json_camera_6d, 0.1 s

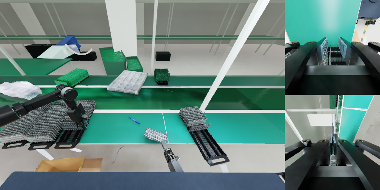R 143 331 662, -30 -61 73, 0 77 64, 2. L -436 238 746, 0 77 64, 2 64 -77, 30. Base. Camera 750, 0 -77 -63
{"right": {"position": [0.143, 0.331, 0.662], "rotation": [0.953, -0.193, 0.232, 0.001, 0.770, 0.638], "gripper": 0.002}, "left": {"position": [-0.436, 0.238, 0.746], "rotation": [1.000, -0.012, 0.017, 0.021, 0.638, -0.770], "gripper": 0.030}, "base": [0.000, 0.000, 0.000]}

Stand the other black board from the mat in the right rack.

{"right": {"position": [0.146, 0.330, 0.664], "rotation": [0.956, -0.181, 0.231, -0.008, 0.771, 0.637], "gripper": 0.000}, "left": {"position": [-0.435, 0.238, 0.746], "rotation": [1.000, -0.013, 0.017, 0.021, 0.638, -0.769], "gripper": 0.033}, "base": [0.000, 0.000, -0.001]}
